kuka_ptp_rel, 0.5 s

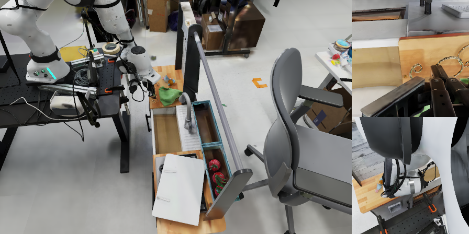R joints -10 53 2 -124 4 186 -12, 526 -73 206, 15 0 -99, 0 100 0, 3. Camera 585 -971 1160, 5 61 -79, 100 -8 0

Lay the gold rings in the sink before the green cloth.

PTP_REL {A1 -0.12, A2 2.23, A3 0.05, A4 1.70, A5 -0.03, A6 0.57, A7 -0.10}
GRIP(0.0)
